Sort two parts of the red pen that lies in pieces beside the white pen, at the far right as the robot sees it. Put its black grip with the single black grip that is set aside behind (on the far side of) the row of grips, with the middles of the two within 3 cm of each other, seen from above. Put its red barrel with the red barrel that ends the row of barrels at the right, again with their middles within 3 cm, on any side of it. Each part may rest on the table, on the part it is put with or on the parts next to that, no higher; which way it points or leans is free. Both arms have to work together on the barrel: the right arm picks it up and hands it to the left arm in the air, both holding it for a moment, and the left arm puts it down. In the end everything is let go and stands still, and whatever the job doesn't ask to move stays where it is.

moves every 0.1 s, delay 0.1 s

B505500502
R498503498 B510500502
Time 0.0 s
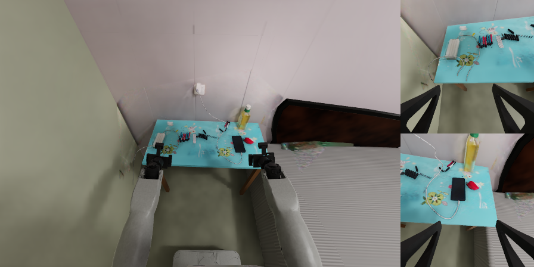C549 R587680365509559580599485500089e577652213 L443683363493562578599513498089e449652212 E500549

R498503498 B515499502
R498502498 B518499503
R499502499 B519499503
B520499503
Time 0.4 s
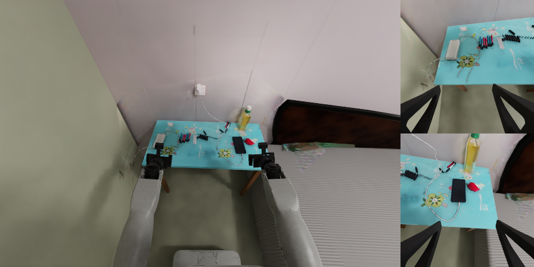C549 R586683365508559580599485501089e577656212 L442686361493562578599513499089e450656210 E500549

B520499503
B520499503
B520498503
B520498503
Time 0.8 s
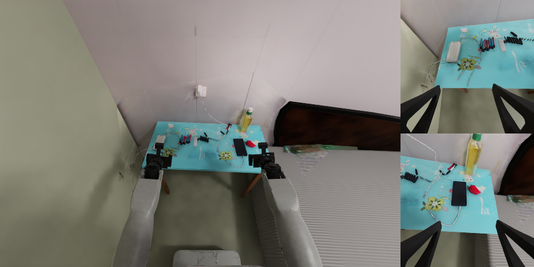C549 R586678368509559580599485500089e576650215 L442680366494562578599513498089e448650215 E500549

B520498503
B520498503
B520498503
B520498503
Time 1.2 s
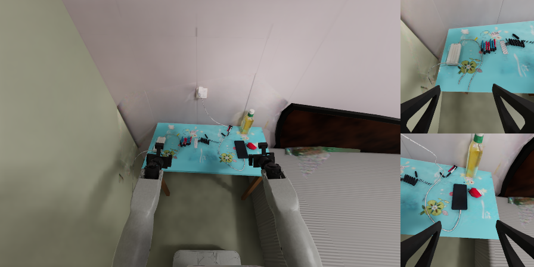C549 R587682364509559580599485499089e576654212 L443684363494562578599513497089e449654212 E500549

B520498503
B520498503
B520498503
B520498503
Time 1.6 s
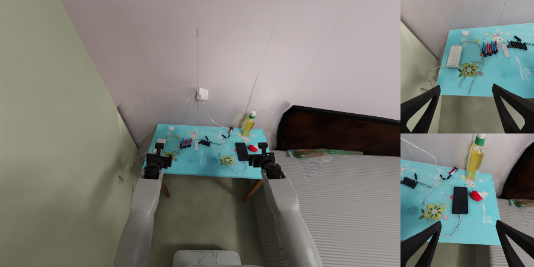C549 R587678366509559580599485500089e577651214 L443681364494562578599513498089e449651213 E500549

B520498503
B520498503
B520499503
B520499503
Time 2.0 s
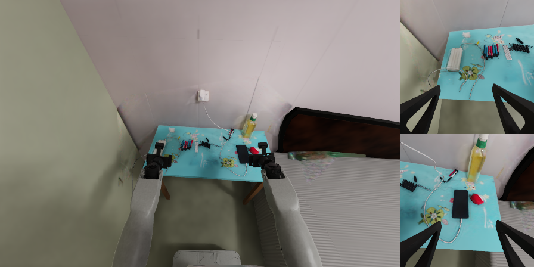C549 R589681366508559580599485500089e579653214 L444683363493562578599513498089e452653212 E500549

B520499502
B520498503
B520498503
B520498503
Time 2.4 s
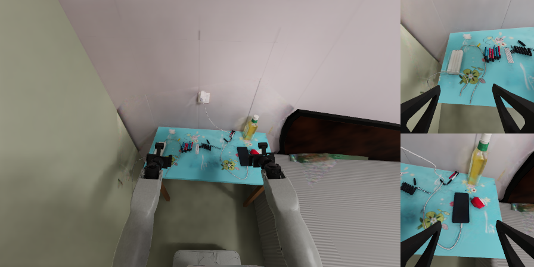C549 R584684365508559580599485500089e575657212 L440687362493562578599513498089e447656211 E500549

B520498503
B520498503
B520498503
B520498503
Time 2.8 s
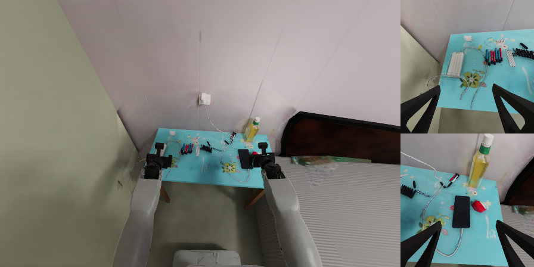C549 R588676364509559580599485500089e579648212 L444678362493562578599513498089e451648211 E500549

B520499503
B520499503
B520499503
B520499503
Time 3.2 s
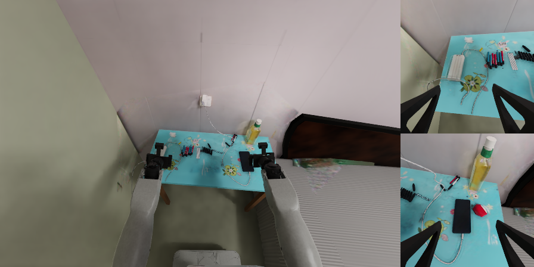C548 R589680366510559580599485499089e577653214 L445683366494562578599513497089e449652215 E500549

B520499502
B520499503
B520499503
B520499503
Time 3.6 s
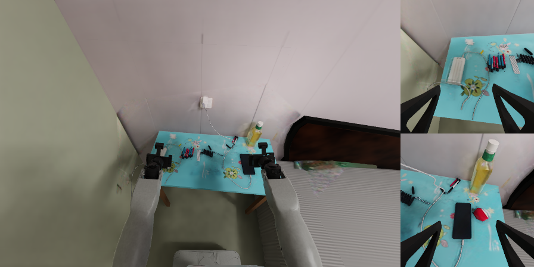C549 R588682365509559580599485500089e578655213 L444685363493562578599513498089e450655212 E500549

B520499503
B520499503
B520499503
B520499503
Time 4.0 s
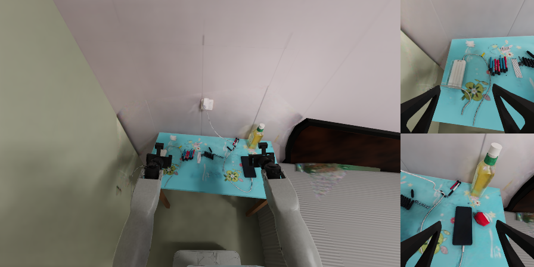C549 R589679367508559580599485501089e581651215 L445681364493562578599513498089e453651213 E500549

B520499503
B520499503
B520499503
B520499503
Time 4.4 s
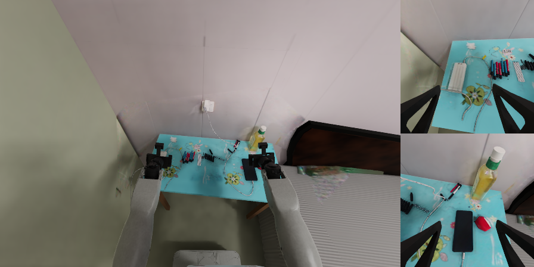C549 R588680365508559580599485500089e579653213 L444683362493562578599513498089e451653211 E500549

B520499503
B520499503
B520500503
B520500502
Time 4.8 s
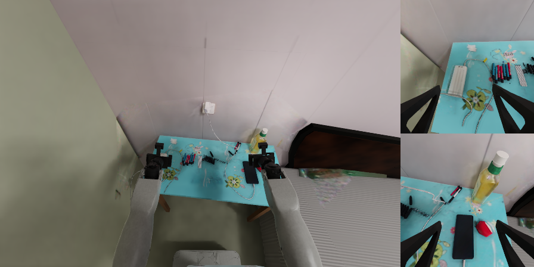C549 R589685369508559580599485501089e581658217 L445688365492562578599513499089e454657214 E500549

B521500503
B521500503
B521500503
B520500503
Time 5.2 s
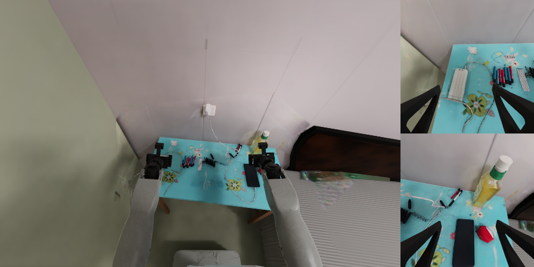C549 R590681365509559580599485500089e580654213 L446684363493562578599513498089e452653212 E500549

B520500503
B520500503
B520500503
B520500503
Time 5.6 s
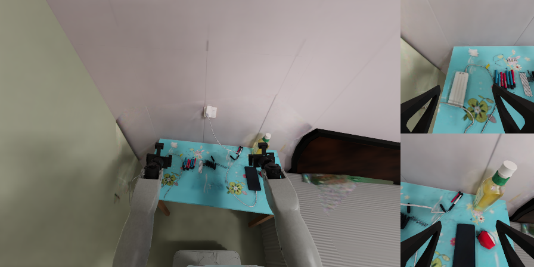C549 R588683368509559580599485500089e578655216 L444685366493562578599513498089e451655215 E500549

B520500503
B520500503
B520500503
B520500503
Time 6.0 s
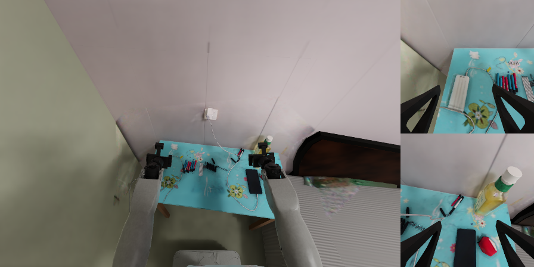C549 R588683368508559580599485500089e579655216 L444686365493562578599513498089e451655214 E500549

B520500503
B520500503
B520500503
B520500503
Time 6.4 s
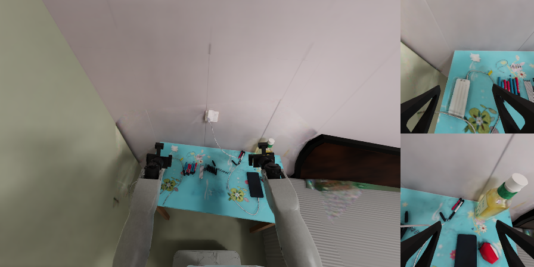C549 R586679367509559580599485499089e575652215 L442682366494562578599513497089e448651215 E500549

B520500503
B521500503
B521501503
B521501503
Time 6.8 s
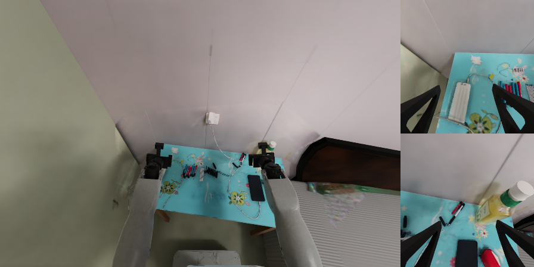C549 R587680365509559580599485499089e576652213 L443682364494562578599513497089e449652213 E500549

B520500502
B520500503
B520500503
B520500503
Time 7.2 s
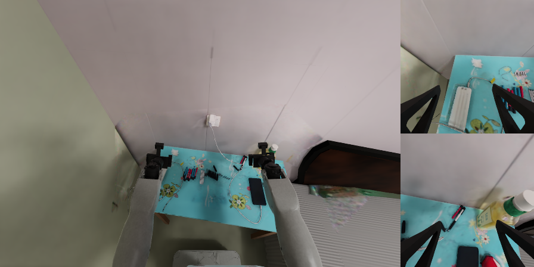C550 R588681363509559580599485500089e578653211 L444683362494562578599513498089e451653211 E500549

B520500503
B520500503
B520500503
B520500503
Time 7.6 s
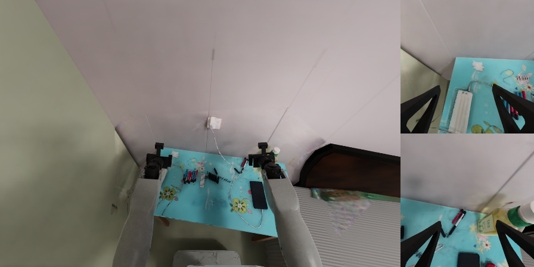C549 R592678364509559580599485500089e583650211 L448680361493562578599513498089e455650210 E500549

B520500503
B515500502
B510501501
B506501500
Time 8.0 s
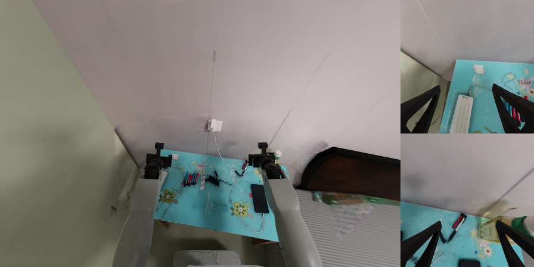C549 R588682364509559580599485500089e578654212 L444684362493562578599513498089e450654211 E500549

hold
hold
hold
hold
R498512500497504506460
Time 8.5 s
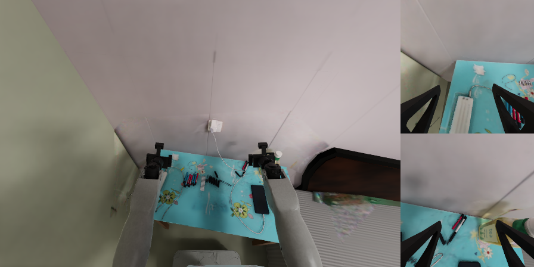C549 R588682364509559580599485500089e577654212 L444684362493562578599513498089e450654211 E500549

R496524501493508511460
R493533501490510514460
R487529504492509515468
R489527504492510514483
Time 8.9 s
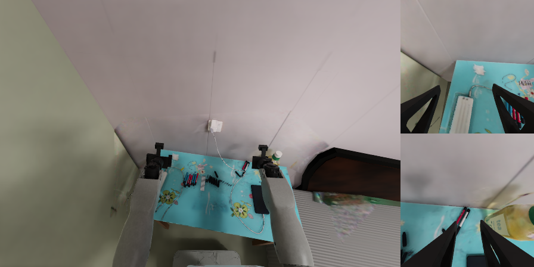C549 R588692363508568573600499491032e570654216 L444684362493562578599513498089e450654211 E500549

R493528503492511513495e479497519
R491529503491510513500e484497520
R491529503491510513500
R495528504491512512500
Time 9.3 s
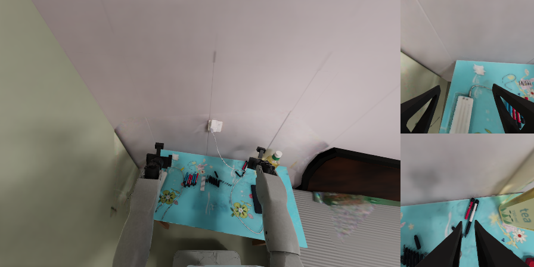C549 R586704364504577563596515475020e562653223 L444684362493562578599513498089e450654211 E500549

R488527505491511512500e484494524
R485527505491511512500e490494523
R490525504492510510500
R499516502495508505500
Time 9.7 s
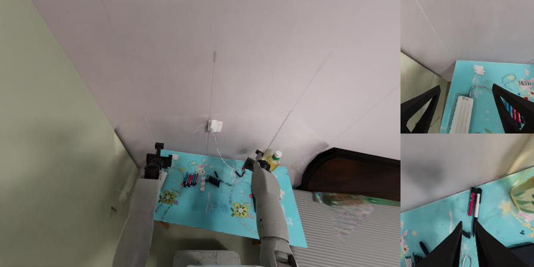C549 R583716365501585552587525457020e556651232 L444684362493562578599513498089e450654211 E500549

R493513503496506505500
R490513504496505506500e507498510
R492514503496505506500e513499509
R502510502497504503500
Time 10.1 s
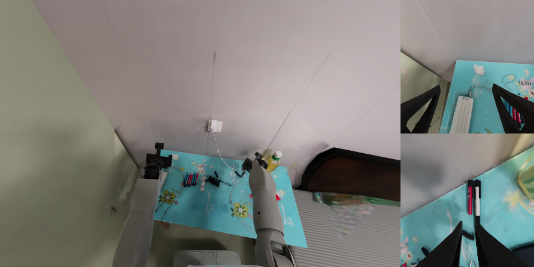C549 R579722365498589546580529448020e553649238 L444684362493562578599513498089e450654211 E500549

R509507500497504500500
R501504504e515501502
R498504505e521502500
R503507503
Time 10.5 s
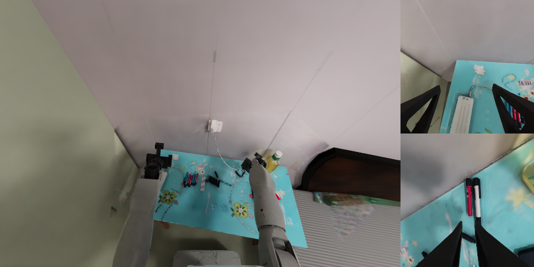C549 R579725366497590544577530444020e557649240 L444684362493562578599513498089e450654211 E500549

R512508501
R504507502
R501502503e513501501
R500499503e512501499
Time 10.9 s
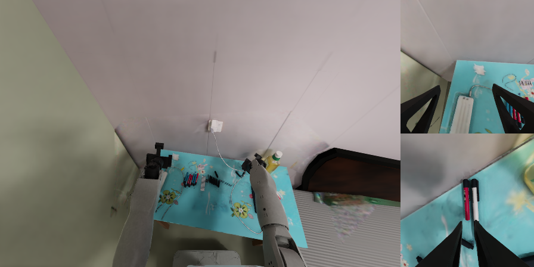C549 R581728366498590543577529443020e562649240 L444684362493562578599513498089e450654211 E500549

R504499501
R507500499
R503500500
hold
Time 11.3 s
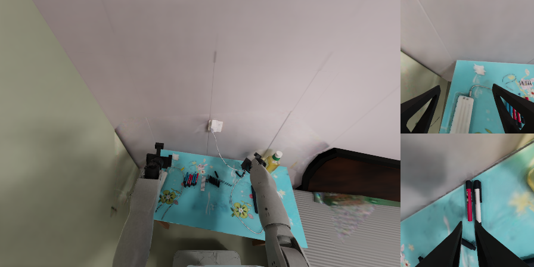C549 R581727367499590544578529444020e564650240 L444684362493562578599513498089e450654211 E500549

hold
hold
R499503502
R499506503
R500508503
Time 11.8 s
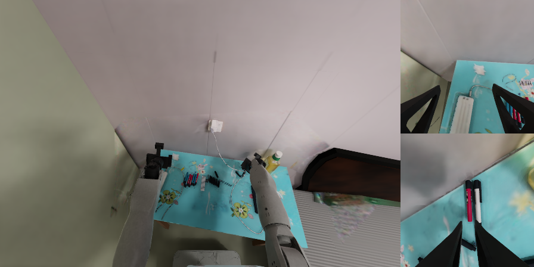C549 R581728367499590544577528443020e564650241 L444684362493562578599513498089e450654211 E500549

R500505504e515499503
R501504505e517499503
R506505504
R508505504
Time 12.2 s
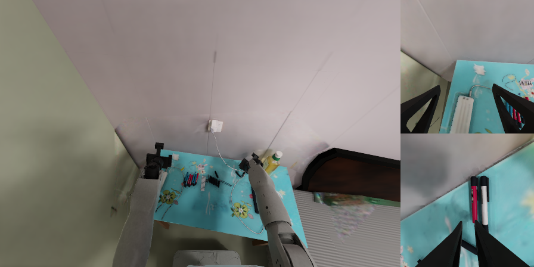C549 R579731368498590544578529444020e568649242 L444684362493562578599513498089e450654211 E500549

R502502503
hold
hold
hold
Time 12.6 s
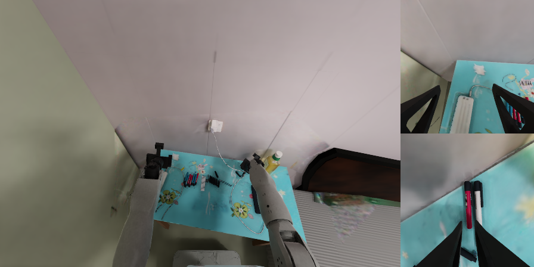C549 R581732369499590543577528443020e569649243 L444684362493562578599513498089e450654211 E500549

R500502503
R500505504
R499506504
R500504504
R501504503e509498504
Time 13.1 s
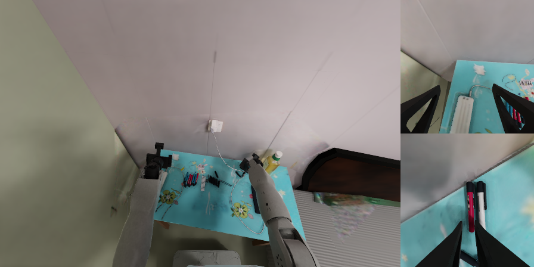C549 R580734370498590544577529444020e569648245 L444684362493562578599513498089e450654211 E500549

R502505503e510498504
R505503501
R506501500
R502500500500500500493
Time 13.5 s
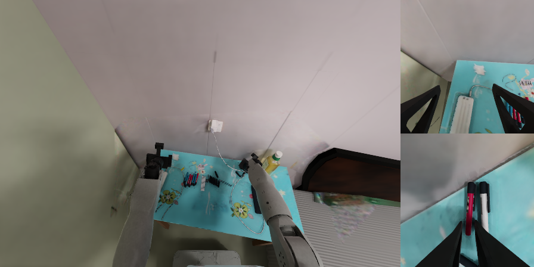C549 R580735371498590544578529444020e571648246 L444684362493562578599513498089e450654211 E500549

R501501500500500501493
R502500500500500500494
hold
hold
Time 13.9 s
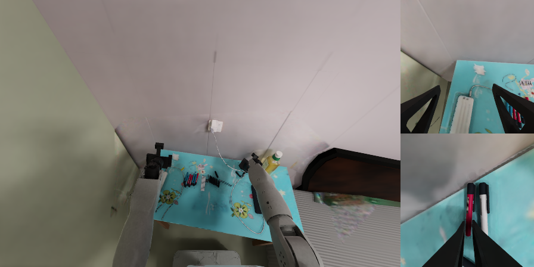C549 R580735371498590544578529444012e571648247 L444684362493562578599513498089e450654211 E500549

R500501500
Re506500500
Re507500500
R502500500
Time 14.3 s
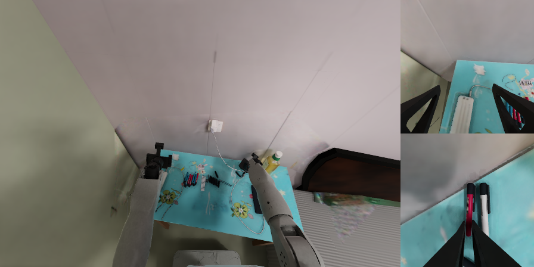C549 R580735371497590544578530444011e572648247 L444684362493562578599513498089e450654211 E500549

hold
R498501500500500501489
R499501500500500501489
R499501500500500500492
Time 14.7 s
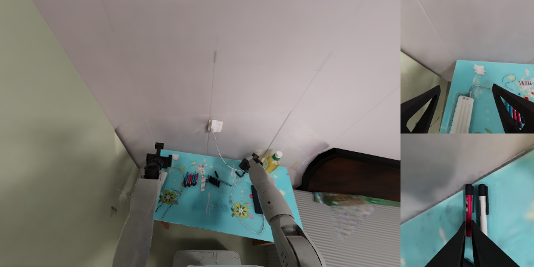C549 R581735372498590544578529444009e573648247 L444684362493562578599513498089e450654211 E500549

R500501499500500500492
R499501499500500500492
hold
hold
R501487496500499500492 L511502497500505501468
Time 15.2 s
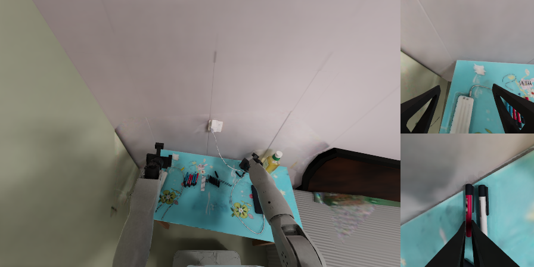C549 R581735372498590544577529444009e573648246 L444684362493562578599513498089e450654211 E500549

R503475492 L521505493501510501468
R508473489502492496492 L526507490501513502460
R514484482501486492492 L521508488500512503477
R519492476500483490492 L521508489500512503489
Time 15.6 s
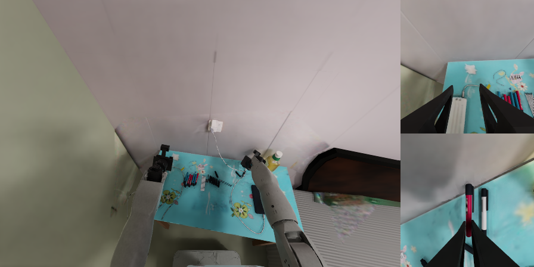C549 R581726370497589546582528451009e576649241 L453686360503561579598514485039e446653209 E500549

R522493475501484490492e547501472 L523505490501512502500
R520492477503484490492e551498472 L523505490501512502500
R519491478504483489492 L523507490500513502500
R520492477505484488492 L523507490500513502500
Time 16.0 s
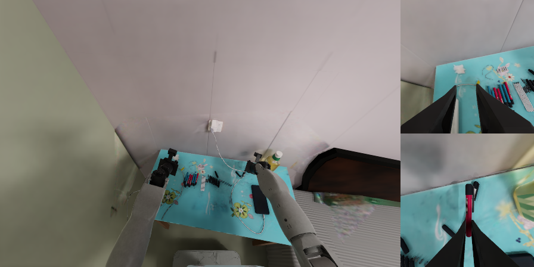C549 R586723362498588547595517472009e592650231 L463688356516561578593516468033e440652206 E500549

R517494476505486488492 L521506491501512503500
R510496476506486489492 L521506491501512503500
R507496476506485489492e543486477 L523506491501512502500
R506496476506485489492e542484480 L523506491501512502500
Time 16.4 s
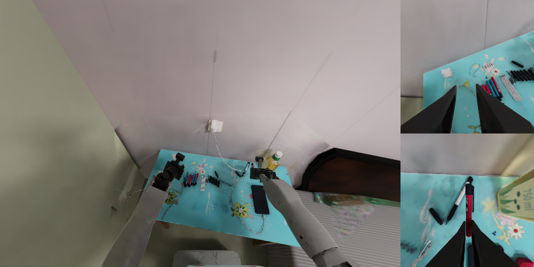C549 R590721353501584554600503494009e607647221 L474691351528561574586519452033e434651206 E500549

R509494478507485488492 L523506491501512502500
R508494479508486488492 L523506492501512502500
R503495479507487488492 L522504494501512503500
R497497478507486489492 L522505494501512503500
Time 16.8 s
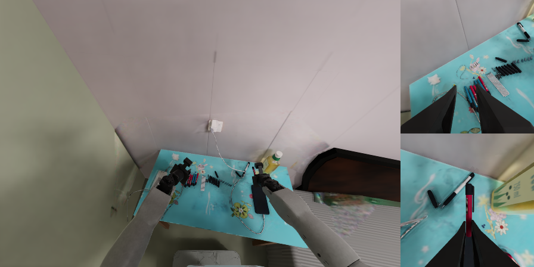C549 R592719345503578563598486514009e621641213 L485694347540561569576521438033e430649207 E500549

R497497479507486489492 L522504494502513502500
R496497481507487489492 L522505493501512502500
R498496483508487488492 L522506493501512502500
R495496485508487489492 L523505493501512502500
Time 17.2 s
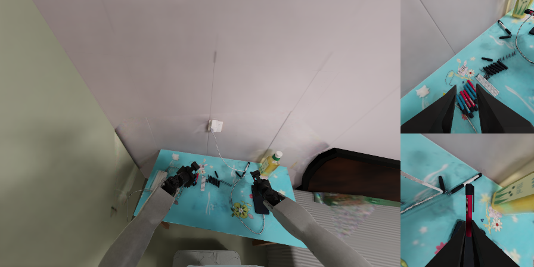C549 R589718337502571570590468530009e629636208 L495696343550561561563523426033e426648210 E500549

R493496485508487489492 L523504493501512502500
R492496488508487489492 L523504494502512502500
R490496490508487489492 L523505494502512502500
R489495493509488488492 L523506493501512502500
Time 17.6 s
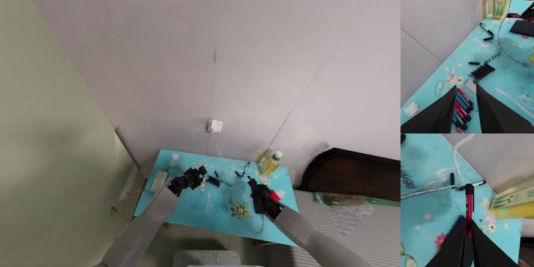C549 R585718331498563578576451541009e634632206 L506699339559561553548526416033e425648214 E500549

R487495495509488488492 L523505494501513502500
R484495497508487489492 L523504495502512502500
R485493502509487489492 L523503496502512502500
R486492506509488489492 L524504494501512502500
